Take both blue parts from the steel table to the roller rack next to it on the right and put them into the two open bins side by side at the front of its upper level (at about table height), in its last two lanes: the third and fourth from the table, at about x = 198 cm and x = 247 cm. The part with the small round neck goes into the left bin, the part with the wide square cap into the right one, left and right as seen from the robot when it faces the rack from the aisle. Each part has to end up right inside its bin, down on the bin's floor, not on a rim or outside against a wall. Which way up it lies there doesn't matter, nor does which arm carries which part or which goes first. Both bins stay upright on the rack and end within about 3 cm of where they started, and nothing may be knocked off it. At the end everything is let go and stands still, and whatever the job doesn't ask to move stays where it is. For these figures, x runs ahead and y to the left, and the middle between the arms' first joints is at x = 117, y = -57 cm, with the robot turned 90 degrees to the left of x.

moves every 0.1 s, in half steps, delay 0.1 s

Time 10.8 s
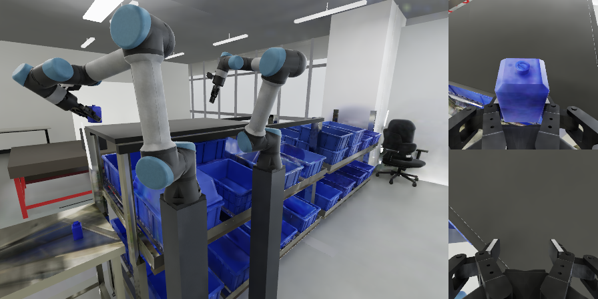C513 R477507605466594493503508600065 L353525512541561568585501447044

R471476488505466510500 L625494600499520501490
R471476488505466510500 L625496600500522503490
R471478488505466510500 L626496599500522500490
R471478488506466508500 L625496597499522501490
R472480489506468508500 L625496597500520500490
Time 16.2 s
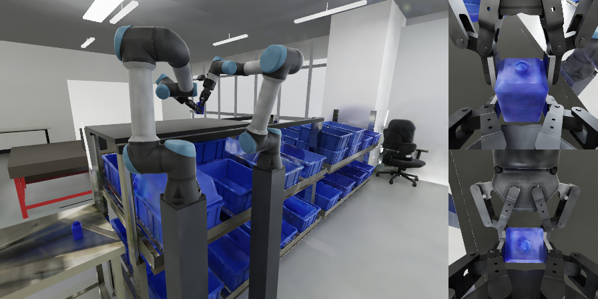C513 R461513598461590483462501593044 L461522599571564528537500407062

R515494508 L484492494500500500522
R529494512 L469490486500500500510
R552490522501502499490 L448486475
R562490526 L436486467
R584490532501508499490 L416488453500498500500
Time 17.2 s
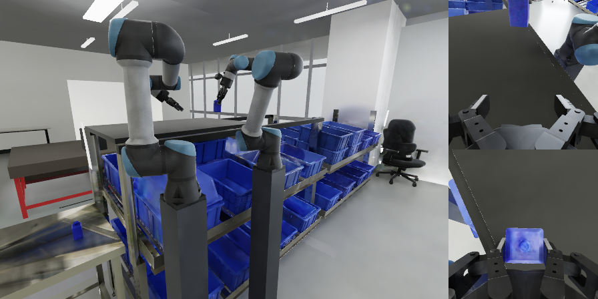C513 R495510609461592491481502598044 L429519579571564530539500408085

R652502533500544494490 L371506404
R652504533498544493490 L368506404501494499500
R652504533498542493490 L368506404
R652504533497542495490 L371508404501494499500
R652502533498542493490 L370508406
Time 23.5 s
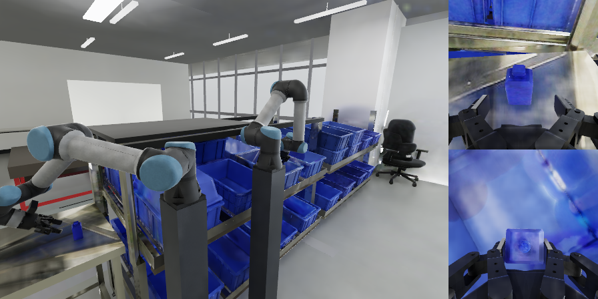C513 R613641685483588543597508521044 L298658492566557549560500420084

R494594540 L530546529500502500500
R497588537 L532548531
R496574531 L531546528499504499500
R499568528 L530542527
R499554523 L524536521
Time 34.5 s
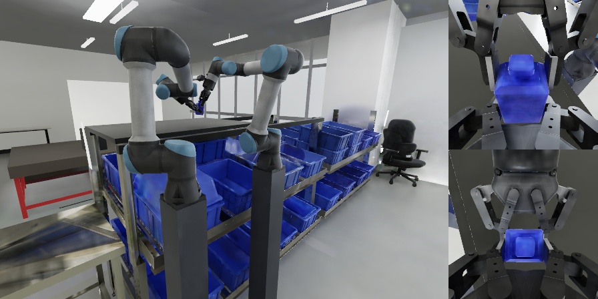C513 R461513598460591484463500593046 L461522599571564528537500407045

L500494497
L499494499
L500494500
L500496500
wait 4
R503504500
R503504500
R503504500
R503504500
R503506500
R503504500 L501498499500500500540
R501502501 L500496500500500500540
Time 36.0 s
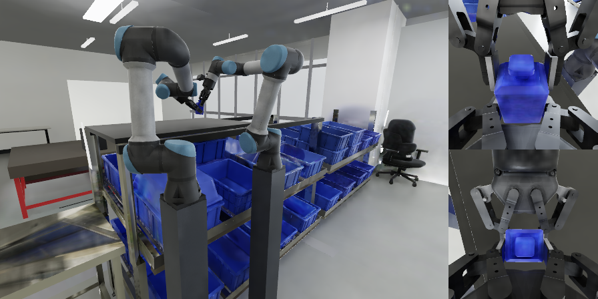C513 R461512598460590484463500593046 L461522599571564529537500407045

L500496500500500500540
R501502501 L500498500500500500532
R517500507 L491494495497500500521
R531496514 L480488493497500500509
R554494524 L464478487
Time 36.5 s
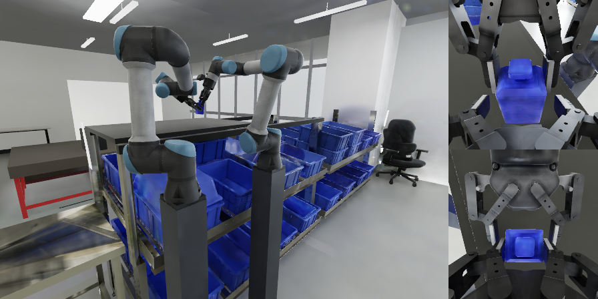C513 R463512599461590484463500593046 L460518598572564529537500407084

R564492527 L456474483
R587492535501508499490 L453470480
R599492537500514497490 L455472481
R620496542500524497490 L461478487
R632498545498530496490 L467484489
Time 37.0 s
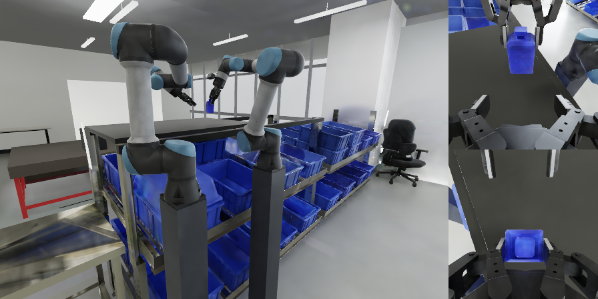C513 R482509607461591487469501595046 L451510594572564529537501407084

R646502547498538496490 L481496494
R650502545497542495490 L490502496
R651504546497544495490 L497510500
R651504546497544495490 L497510500
R653504548497542495490 L499510499
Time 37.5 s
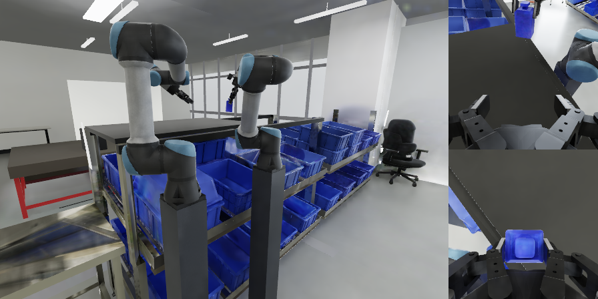C513 R514509617461592498501502600045 L449508594572564529537501407084

R654504546497542495490 L499512499
R654502546497542495490 L497510500
R653502545498542493490 L497508500
R651500546498542493490 L499506499
R651500546497542495490
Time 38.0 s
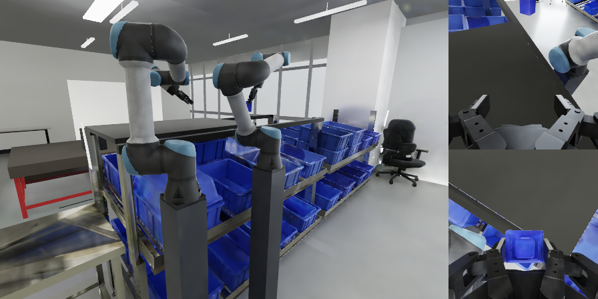C513 R548510628467594508533503594045 L448509593571564528537500407084

R653500548498544496490
R656502547498544496490
R654506549498542496490
R655508552497542495490
R651514556498542496490
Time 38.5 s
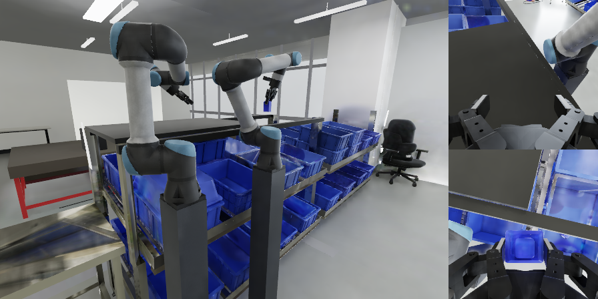C513 R582511639474595517562503579045 L448509593571564528537500407084

R649518558498544496490
R645526562499544499490
R644530564499544499490
R640538568500542500490
R637542571501542501490
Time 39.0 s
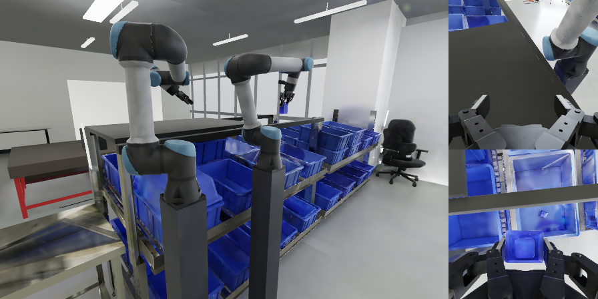C513 R614516653482596524584502554045 L448510593571564528537500407084

R633550576501542501490
R629554577503542503490
R624562580503542503490
R620566582503540503490
R615572584503540505490
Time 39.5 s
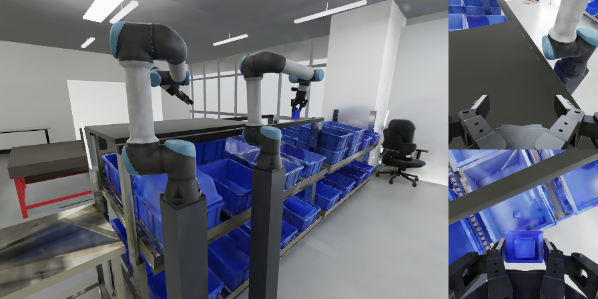C513 R642529670490595530597503524045 L448510593571564528537500407084

R611576585503538505490
R605582590505538507490
R600586592504536504490
R598590592506536505490
R595590592506536505490
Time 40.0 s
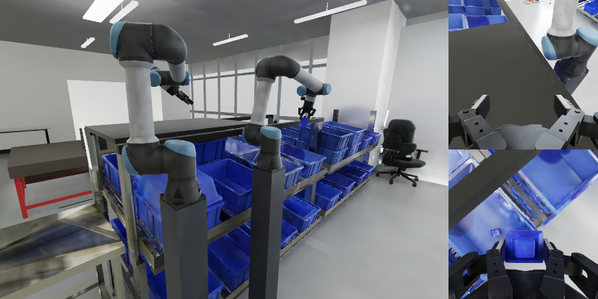C513 R665547690496593536600506496045 L448510593571564528537500407084

R592588589506534505490
R587584585505532507490
R580576576505528507490
R572570569503526505490
R557558559504522504490
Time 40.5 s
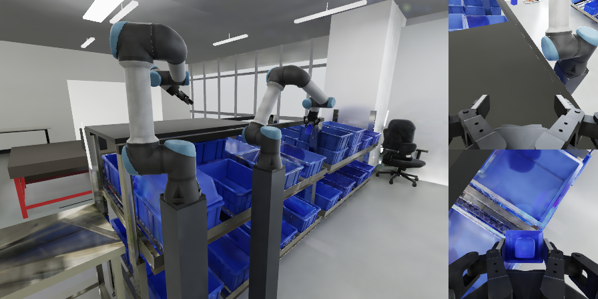C513 R684564708501591541595512472045 L448510593571564528537500407084

R550550549503520503490
R536538538503514503490
R530532529501512501490
R515520516
R507510507
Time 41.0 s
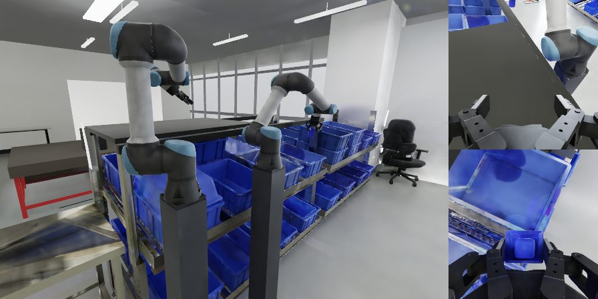C513 R692572717504591542591514462045 L448510593571564528537500407084

R501504501
hold
R501504501
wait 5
R503510508
R507520517
R513536528
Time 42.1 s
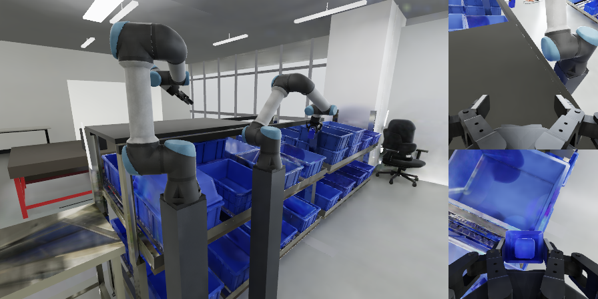C513 R693574718504591542591514462045 L448510593571564528537500407084

R516542533
R521552543
R524556548
R527568556500498500490
R529576561
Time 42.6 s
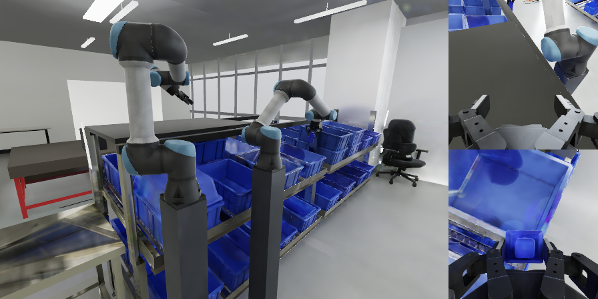C513 R698585728504591542591514462045 L448510593571564528537500407084

R532586569
R536592574
R537598579
R537600579499498501490
R533604577
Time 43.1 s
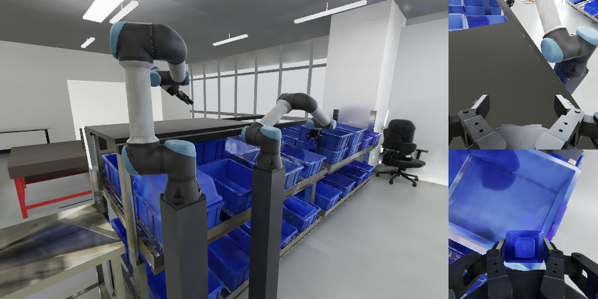C513 R706606744504591542592514463045 L448510593571564528537500407084

R531606576
R520614568
R509618562
R490624547
R481628539
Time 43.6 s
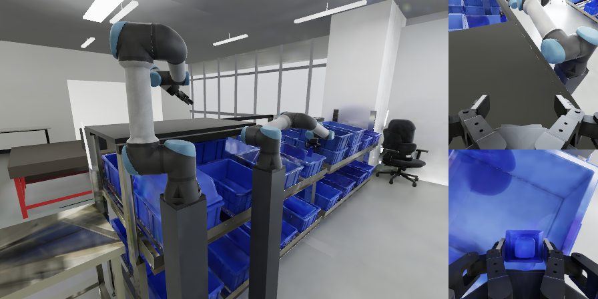C513 R710630760503591542592514463045 L448510593571564528537500407084

R467624525
R464616516500498500490
R461602508
R462594506
R466582505
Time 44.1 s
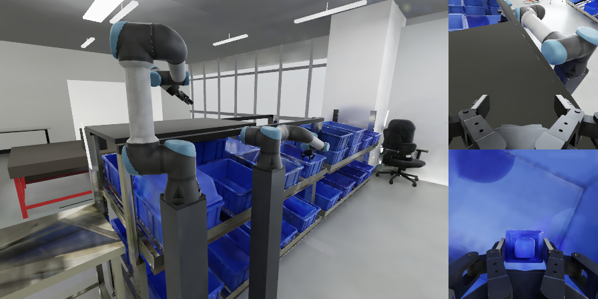C513 R702655763503591542592514464045 L448510593571564528537500407084

R469572505
R478560504
R479550503
R485538502
R487530502
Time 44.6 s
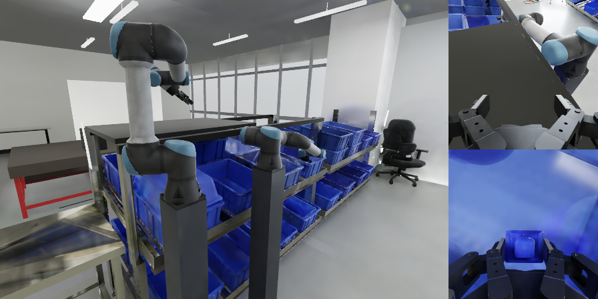C513 R697668764503591542592514464045 L448510593571564528537500407084

R494518500
R496510499
R499504499
R499504499
R499504499
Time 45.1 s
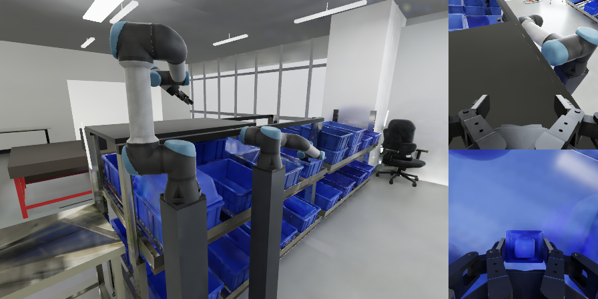C513 R696669765503591542592514464046 L448510593571564528537500407084

R498504496
R498504496
R497504497
R499504499
R500504497
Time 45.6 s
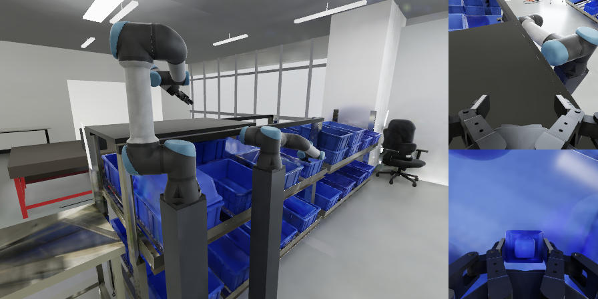C513 R696669765503591542592514464046 L448510593571564528537500407084

R500504497
R499504499
R499504499
R500504497500500500518
R500504497500500500518
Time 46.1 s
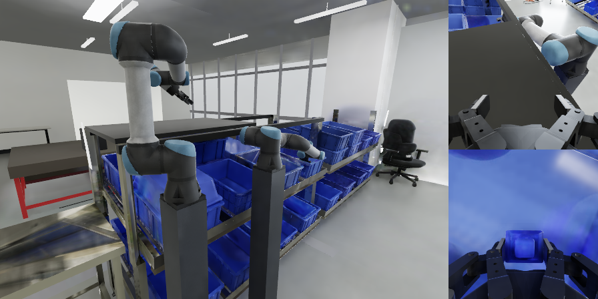C513 R696669765503591542592514464046 L448510593571564528537500407084

R500504497500500500518
R499502499500500500514
hold
hold
R503494503
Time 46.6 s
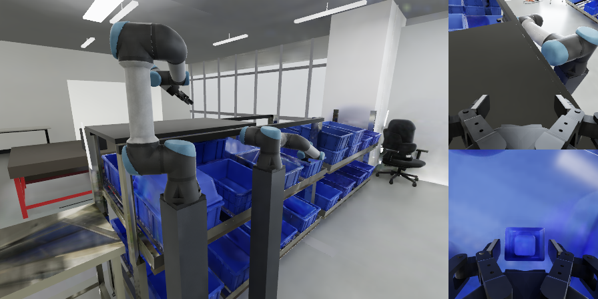C513 R696671764503591542592514464063 L448510593571564528537500407084

R503494503
R503494503
R501496501
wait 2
R508482499
R514466499
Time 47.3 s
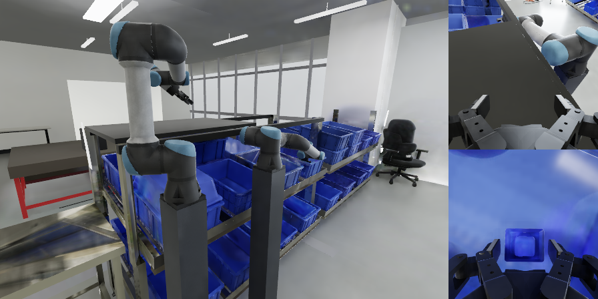C513 R696670764503591542592514464063 L448510593571564528537500407084

R524444497
R528432496
R536412492
R542400492
R546388490
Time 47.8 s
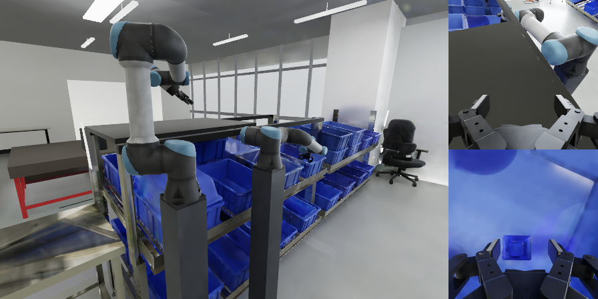C513 R703654763503591542592514464063 L448510593571564528537500407084

R549384490
R545390492
R541402493
R532422494
R529432494
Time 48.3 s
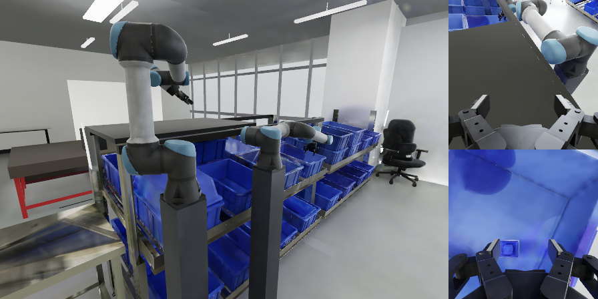C513 R712632762503591542592514464063 L448510593571564528537500407084

R518458498
R510478501
R503492500
hold
hold
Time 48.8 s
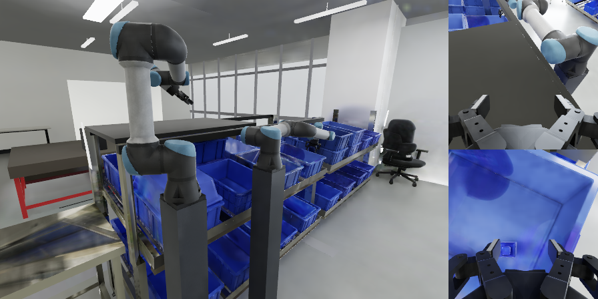C513 R714627761503591542592514464063 L448510593571564528537500407084

hold
hold
hold
hold
hold
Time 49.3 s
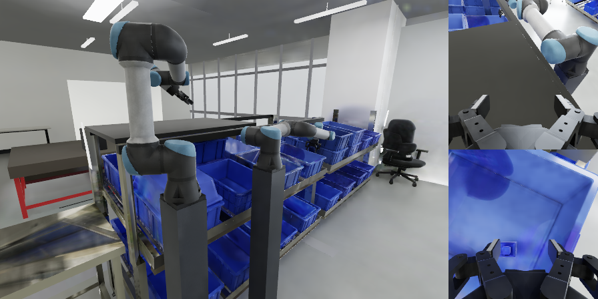C513 R714627761503591542592514464063 L448510593571564528537500407084

hold
hold
hold
hold
hold
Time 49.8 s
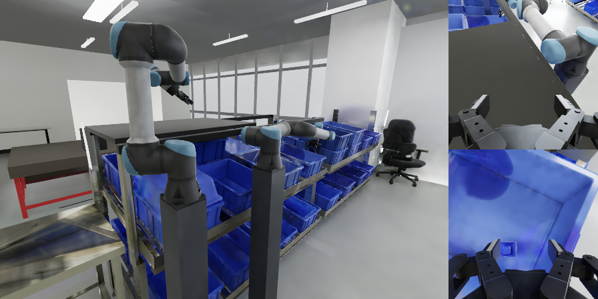C513 R714627761503591542592514464063 L448510593571564528537500407084

hold
hold
hold
hold
hold
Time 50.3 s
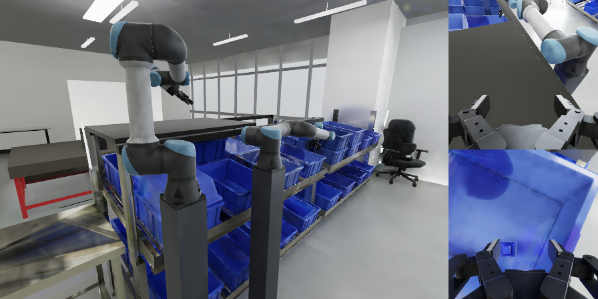C513 R714627761503591542592514464063 L448510593571564528537500407084

done
